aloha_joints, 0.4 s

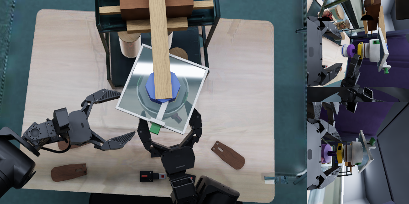R joints 5 -17 56 -87 13 -36 -46, 357 39 287, 91 29 29, 31 -95 0, 101. L joints 10 60 -29 -101 36 -21 -35, 336 119 215, 37 -90 -23, -93 -38 -1, 100. Camera 167 53 1206, 20 1 -98, 6 -100 0
[0.182, 1.039, -0.510, -1.766, 0.621, -0.375, -0.610, 0.93, 0.096, -0.299, 0.974, -1.514, 0.229, -0.632, -0.811, 0.93]

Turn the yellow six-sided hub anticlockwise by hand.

[0.182, 1.039, -0.510, -1.766, 0.621, -0.375, -0.610, 0.93, 0.055, -0.304, 0.997, -1.515, 0.202, -0.615, -0.812, 0.88]
